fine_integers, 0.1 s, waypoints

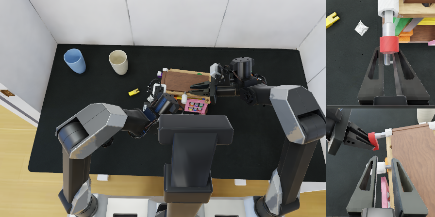R 370 -58 202, 9 95 -30, 97 -16 -21, 21. L 343 63 131, 69 -9 -72, -13 -99 0, 16. Camera -30 40 968, 39 1 -92, 1 -100 -1
37010,-5774,20150,-16153,-11713,-9781,2121,34254,6262,13060,28652,-1825,11571,1578

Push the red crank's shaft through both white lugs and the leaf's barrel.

37037,-5767,20182,-16144,-11773,-9789,2162,35016,6165,13064,28666,-1782,11557,0
